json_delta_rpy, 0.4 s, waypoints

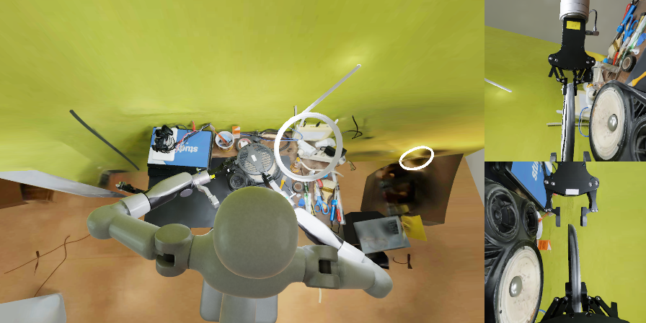R 375 -41 218, 76 63 -15, 15 5 99, 11. L 400 82 208, 49 -87 -5, -24 -8 -97, 38. Camera -5 25 1317, 36 2 -93, 10 -99 1

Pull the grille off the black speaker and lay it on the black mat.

{"right": {"position": {"x": 0.1, "y": 0.2, "z": 0.4}, "rotation": {"roll": 0.0, "pitch": -0.1, "yaw": 0.1}, "grip": 0.00}, "left": {"position": {"x": 7.0, "y": -11.4, "z": 1.0}, "rotation": {"roll": 0.9, "pitch": -5.6, "yaw": -3.7}}}
